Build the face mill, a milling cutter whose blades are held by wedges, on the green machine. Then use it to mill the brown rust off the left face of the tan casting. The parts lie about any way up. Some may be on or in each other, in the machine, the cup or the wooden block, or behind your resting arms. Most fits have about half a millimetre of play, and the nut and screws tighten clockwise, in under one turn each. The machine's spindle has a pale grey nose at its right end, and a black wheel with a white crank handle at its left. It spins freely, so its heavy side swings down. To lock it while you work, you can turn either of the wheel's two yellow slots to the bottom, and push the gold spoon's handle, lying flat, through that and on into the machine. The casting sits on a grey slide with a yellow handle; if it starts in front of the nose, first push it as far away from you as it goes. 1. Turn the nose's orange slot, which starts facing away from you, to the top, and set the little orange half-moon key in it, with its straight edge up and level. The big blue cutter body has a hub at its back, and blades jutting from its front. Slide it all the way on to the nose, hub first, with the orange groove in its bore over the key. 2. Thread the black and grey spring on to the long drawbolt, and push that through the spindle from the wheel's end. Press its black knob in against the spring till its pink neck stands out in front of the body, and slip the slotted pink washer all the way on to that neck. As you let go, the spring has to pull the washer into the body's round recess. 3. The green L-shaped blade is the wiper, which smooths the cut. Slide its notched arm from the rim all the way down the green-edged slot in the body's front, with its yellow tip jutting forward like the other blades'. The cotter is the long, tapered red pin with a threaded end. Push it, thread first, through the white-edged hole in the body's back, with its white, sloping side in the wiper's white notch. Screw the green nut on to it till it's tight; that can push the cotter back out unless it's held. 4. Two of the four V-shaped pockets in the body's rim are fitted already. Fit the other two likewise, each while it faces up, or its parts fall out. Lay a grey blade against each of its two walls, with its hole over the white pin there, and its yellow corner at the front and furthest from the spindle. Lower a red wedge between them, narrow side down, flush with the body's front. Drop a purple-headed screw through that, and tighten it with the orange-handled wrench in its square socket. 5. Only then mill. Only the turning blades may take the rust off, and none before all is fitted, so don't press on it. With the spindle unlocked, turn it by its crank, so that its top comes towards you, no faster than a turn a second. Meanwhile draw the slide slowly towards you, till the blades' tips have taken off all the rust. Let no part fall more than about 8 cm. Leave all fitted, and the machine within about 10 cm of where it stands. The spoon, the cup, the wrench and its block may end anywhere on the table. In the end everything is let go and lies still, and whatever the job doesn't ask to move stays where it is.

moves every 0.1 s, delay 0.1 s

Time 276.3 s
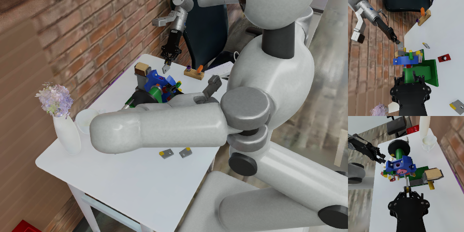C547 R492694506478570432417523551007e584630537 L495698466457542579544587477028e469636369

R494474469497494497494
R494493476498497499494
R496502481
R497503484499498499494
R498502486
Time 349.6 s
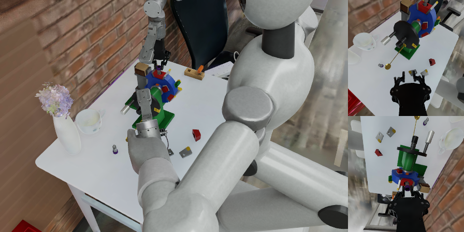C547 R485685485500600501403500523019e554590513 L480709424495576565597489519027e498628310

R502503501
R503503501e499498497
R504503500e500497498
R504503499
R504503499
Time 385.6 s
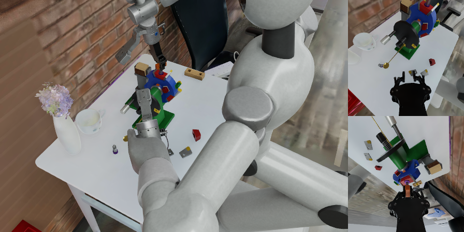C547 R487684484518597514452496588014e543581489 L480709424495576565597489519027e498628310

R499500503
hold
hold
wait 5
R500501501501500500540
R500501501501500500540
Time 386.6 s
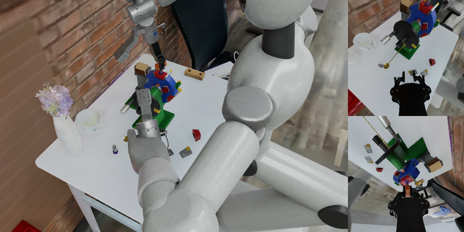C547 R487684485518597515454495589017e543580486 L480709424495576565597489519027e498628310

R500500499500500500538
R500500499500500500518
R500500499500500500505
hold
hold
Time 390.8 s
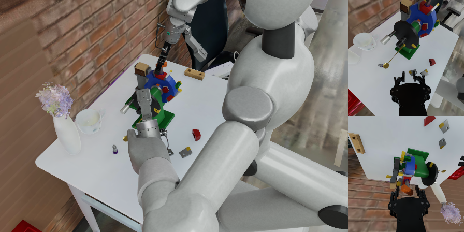C547 R485684485469595508482503402057e566589520 L480709424495576565597489519027e498628310

R500500501500482499500
R499500502500483500500
R499500501501482500500e505517513
R500500501501482499500e504519513
R500501499499482499500
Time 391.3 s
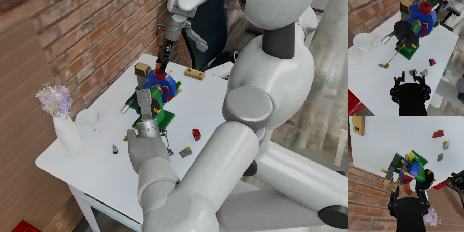C547 R485683485469595500515505401057e569594524 L480709424495576565597489519027e498628310

R500501500499482499500
R500501501500483499500
R500501501500483499500e502508504
R500501500499491500500e501500501
R500500502
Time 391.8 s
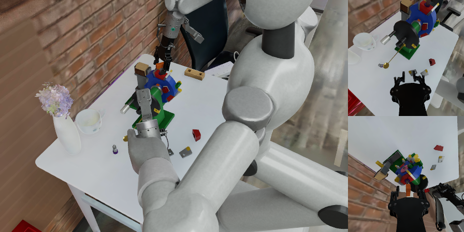C547 R485684484472596491546505411057e570601528 L480709424495576565597489519027e498628310

R499499502500500500460
R500500502501500500460
R499500502501500500460
R500500500500500500473
R500500500500500500486
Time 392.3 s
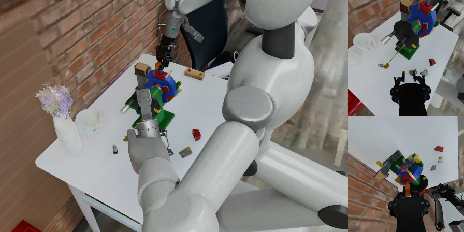C547 R485684484472596491547505412014e570601528 L480709424495576565597489519027e498628310

R500500501500500500487
R500500501500500500487
hold
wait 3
R500500500500508500490
R500500501499517500490
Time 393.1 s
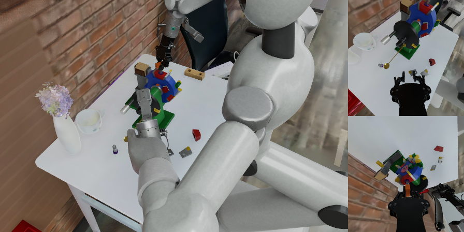C547 R485684485472595491541504409014e570599527 L480709424495576565597489519027e498628310

R500500501500518501490
R500500501501518501490
R501500501501518500490e496481488
R501500501500518500490
R501500501500518501490
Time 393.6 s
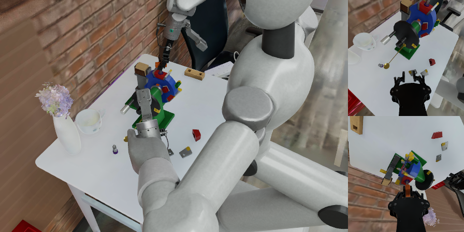C547 R485684485469595500507502400014e569593524 L480709424495576565597489519027e498628310

R500500501500518501490
R500500501500518500490
R501500500501518500490
R501500500501518500490e493501497
R501501500500518501490e493503499
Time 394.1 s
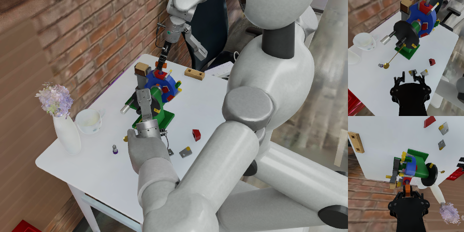C547 R485684485470595510472502404014e566589520 L480709424495576565597489519027e498628310

R500501500499516501490
R501501499500512500490
R501501499500512500490
R500501499500512500490
R500501499499512500490
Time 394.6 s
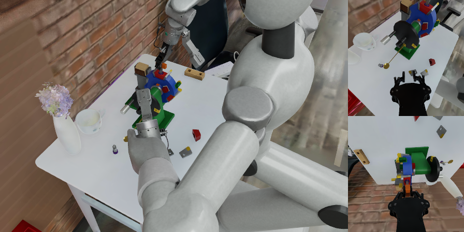C547 R486684486472595516450500414014e564589518 L480709424495576565597489519027e498628310

R500501499499512500490
R501500499500512500490
R501500499500513500490e493492489
R500500500500513500490e493491488
R499500500500512501490
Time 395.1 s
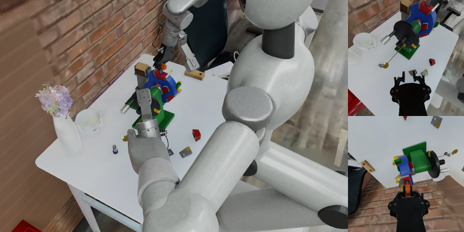C547 R486684486477595521429498430014e560588515 L480709424495576565597489519027e498628310

R500500500500512501490
R500500500500512500490
R500500500500512500490
R500500500500513500490e493493489
R500500500499513500490e494492488
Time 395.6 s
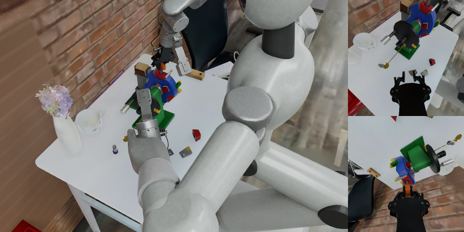C547 R486684486482595525414497448014e557586512 L480709424495576565597489519027e498628310

R499500500500512501490
R499500500500512501490
R500500500500512500490
R500500500500513500490
R500500499500513500490
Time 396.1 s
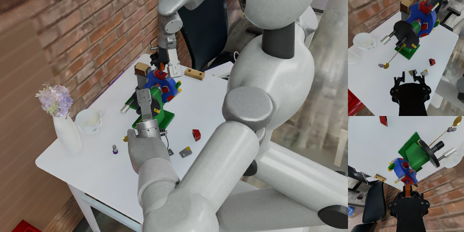C547 R486684486487595527405496469014e555585509 L480709424495576565597489519027e498628310

R500500499499513500490e494496490
R500500500500500500490
R500500500500500500490
R501500500499503500490
hold
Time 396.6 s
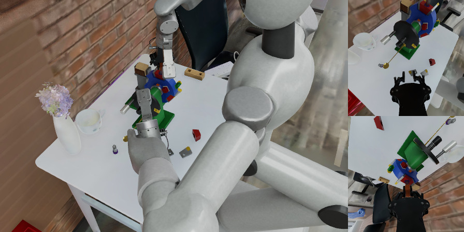C547 R486684486490596527403496478014e553584507 L480709424495576565597489519027e498628310

hold
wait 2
R500500499500504500490
R500500499500507500490
R500500500500507500490
R500500500500507500490
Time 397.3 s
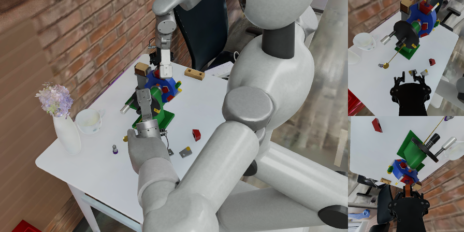C547 R487684486492596528401495486014e553584506 L480709424495576565597489519027e498628310

R500500500500504500490
R500501499
R500501499
R501500500e500496496
R500500500500494500490
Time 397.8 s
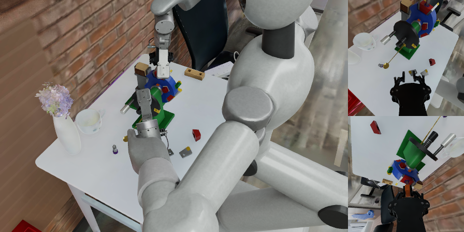C547 R486684486493596528401495490014e552584506 L480709424495576565597489519027e498628310

R500500500501487500490e504498503
R500497499501489500490
R501494499500494500490
R501490499
R501488499
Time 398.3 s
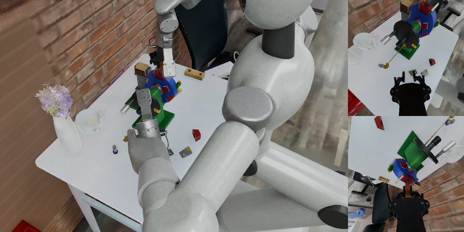C547 R487682486489596527403496476014e554583506 L480709424495576565597489519027e498628310

R500492499
R500497499e501495496
Re500496496
hold
hold
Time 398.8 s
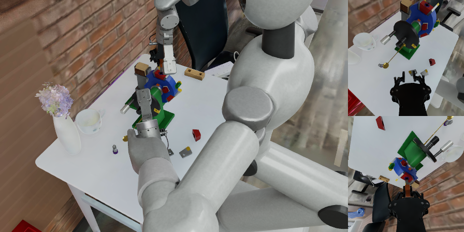C547 R487680486489596527403496476014e556581506 L480709424495576565597489519027e498628310

hold
R511493501500502500490
R522486503500504499490
R528489511500506500490
R530495516500508500490
R528498516499508500490
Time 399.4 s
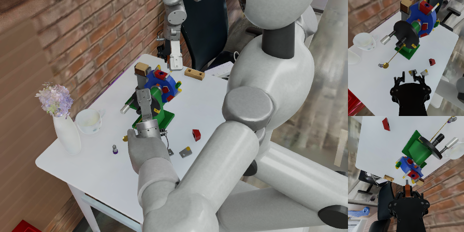C547 R497677489492596528401497484014e563579509 L480709424495576565597489519027e498628310

R521507519499508500490
R517517523499508500490
R517522525499508499490
R517523524499509499490
R516523524499509499490
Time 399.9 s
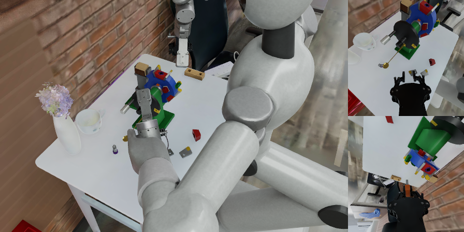C547 R506684500496596528400496498014e570582516 L480709424495576565597489519027e498628310

R516523524499508499490e509523523
R516524524499508499490e511527525
R518526521498509499490
R517525522499509499490
R516524523499508499490e513525519
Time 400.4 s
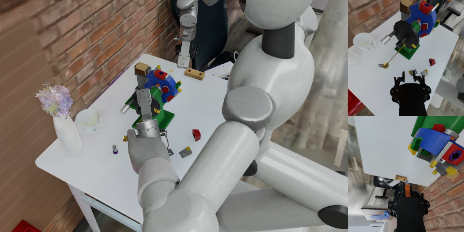C547 R513695511500596528401497510014e575591524 L480709424495576565597489519027e498628310

R516524524499508499490e516530520
R517525522497510499490
R516525523498509499490
R515524525499509499490
R516524524499509499490e517529513
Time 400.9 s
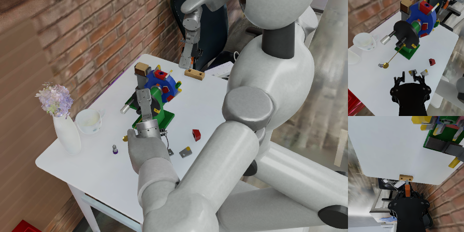C547 R520706523505596526403498524014e581601531 L480709424495576565597489519027e498628310

R515524525499509500490e520533514
R518527522498510499490
R517525523499509499490
R510514514499505499490e511517505
R509513512499504499490e511519505
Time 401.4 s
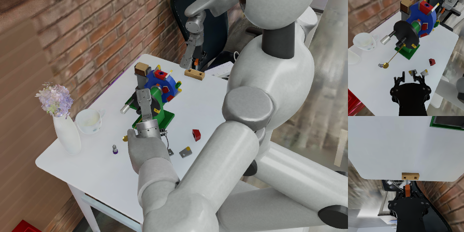C547 R527717535509597524407499537014e587612536 L480709424495576565597489519027e498628310

R509516512499505500490
R511516513499506499490
R508512511500504499490
R506510509500503500490
R506508507e507511502
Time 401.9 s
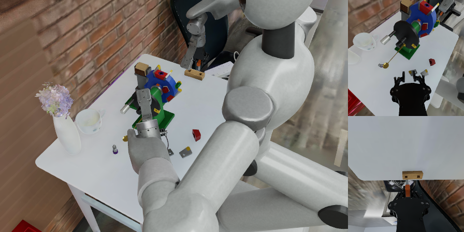C547 R530724541511597523410500544014e591618537 L480709424495576565597489519027e498628310

R505506506499502500490e507511502
R504507502
R503507501
R501507501
R501507501
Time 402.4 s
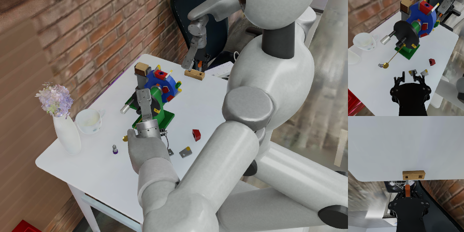C547 R532727543511597522411500545014e592621537 L480709424495576565597489519027e498628310

R500506501500501500490
R500504500
hold
hold
hold
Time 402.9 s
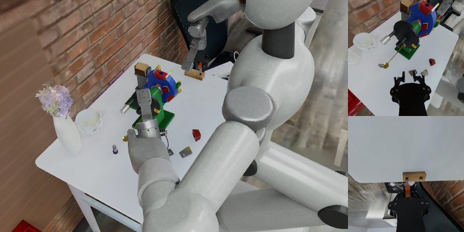C547 R532728543511597522411500546014e592622537 L480709424495576565597489519027e498628310

hold
R499501501
R499502501
R500504500
R500506500
R500506500
R500504500
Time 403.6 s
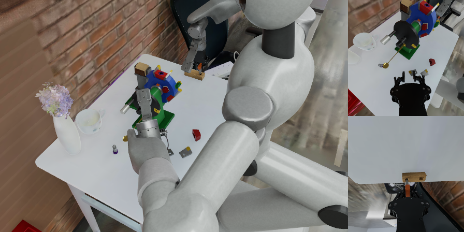C547 R531730543511597522411500546014e591622537 L480709424495576565597489519027e498628310

R500503500
R500503500
R500504500e501507501
R500505500e501508501
R503508499
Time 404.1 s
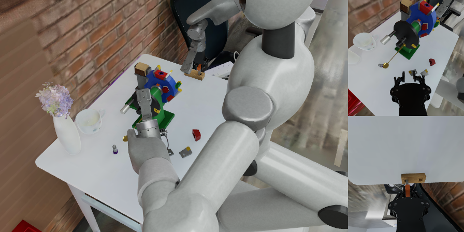C547 R531731543511597523411499546014e590624537 L480709424495576565597489519027e498628310

R500500500
hold
hold
hold
hold
hold
R501501500
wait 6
R500499500
R500497500
R500497500
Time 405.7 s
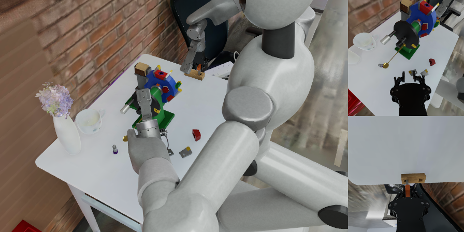C547 R531731543512597522411500546014e590624538 L480709424495576565597489519027e498628310

R499498500
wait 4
R500499500
R501499500
R502499500
R503500500
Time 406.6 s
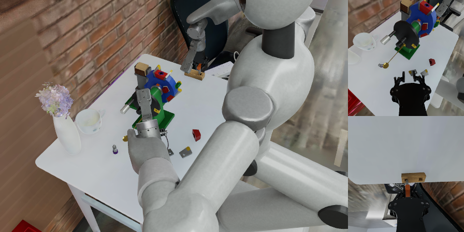C547 R531730543511597522411500546014e591624538 L480709424495576565597489519027e498628310

R503500500
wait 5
R501501500
R500502500
R500503500
R500504500
